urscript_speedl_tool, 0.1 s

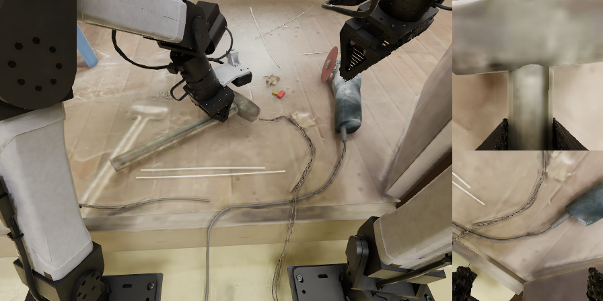R 210 239 369, -13 98 16, 78 0 63, 79. L -26 416 447, 26 95 19, 61 0 -79, 28. Camera 483, -2 78 63, 100 3 0

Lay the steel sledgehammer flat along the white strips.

speedl(in_tool([0.000, 0.000, 0.000, 0.00, 0.00, 0.00]), a=5) # right
rq_move(38) # right
speedl(in_tool([-0.098, 0.109, -0.024, -0.31, 0.01, 0.64]), a=5) # left
rq_move(255) # left
